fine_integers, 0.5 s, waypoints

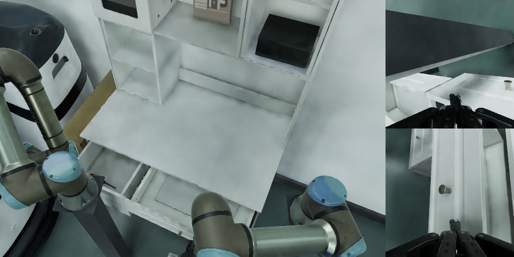R -62 -1 -40, 76 1 -65, 63 -22 74, 0. L 114 514 54, -11 -65 -75, 36 68 -64, 0. Camera -522 -57 1482, 58 6 -81, 10 -99 0
-6245,-58,-4016,19146,15467,8964,0,11419,51427,5425,5979,28512,-10922,41

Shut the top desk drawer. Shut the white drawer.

-6247,-51,-4009,19148,15466,8955,0,15252,57924,-3507,1672,25054,-9848,42
